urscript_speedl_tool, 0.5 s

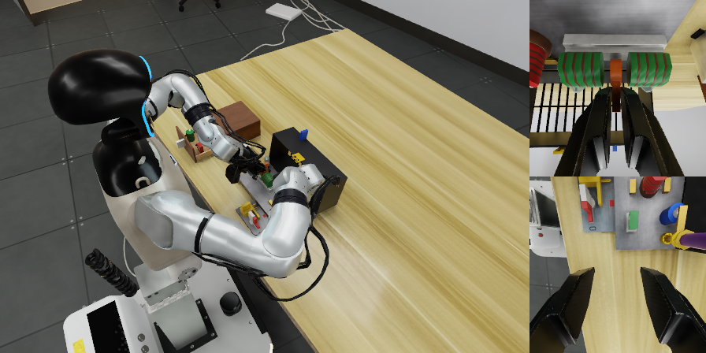R 58 668 459, -15 96 22, 84 1 54, 43. L -7 714 642, 52 78 34, -55 0 84, 7. Camera 790, 0 76 65, 100 0 0

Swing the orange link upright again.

speedl(in_tool([0.000, 0.000, 0.000, 0.00, 0.00, 0.00]), a=5) # right
rq_move(113) # right
speedl(in_tool([0.008, 0.000, -0.005, 0.01, -0.05, 0.00]), a=5) # left
rq_move(255) # left
